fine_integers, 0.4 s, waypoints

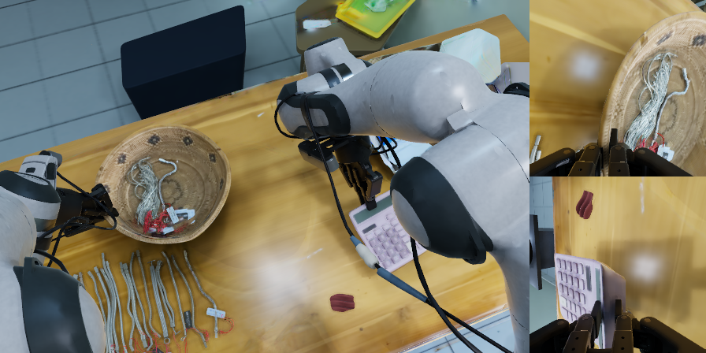R 443 -293 96, -62 -11 -78, 77 11 -63, 19. L 604 225 102, 15 -52 -84, 21 -81 54, 8. Camera 62 85 1039, 47 -18 -86, -35 -94 0
44264,-29273,9634,-17153,-19872,7191,1901,60360,22509,10209,25528,3325,1106,793

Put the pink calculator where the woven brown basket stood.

56117,-17094,8339,-20527,-14658,5332,10,67375,36453,9844,25120,4069,1268,1
